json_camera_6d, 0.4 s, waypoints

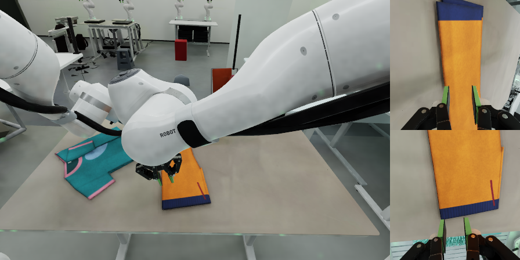R -89 158 575, 17 76 63, 97 -24 3, 33. L -176 17 818, 71 47 53, 69 -64 -35, 33. Camera 578, 3 -79 -61
{"right": {"position": [-0.089, 0.158, 0.575], "rotation": [-0.176, -0.605, 0.776, 0.970, -0.240, 0.033], "gripper": 0.033}, "left": {"position": [-0.176, 0.017, 0.818], "rotation": [-0.175, -0.609, 0.774, 0.686, -0.639, -0.348], "gripper": 0.033}}

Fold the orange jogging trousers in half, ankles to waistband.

{"right": {"position": [-0.094, 0.130, 0.552], "rotation": [-0.174, -0.603, 0.778, 0.970, -0.241, 0.030], "gripper": 0.033}, "left": {"position": [-0.181, -0.010, 0.793], "rotation": [-0.169, -0.607, 0.776, 0.697, -0.630, -0.341], "gripper": 0.033}}
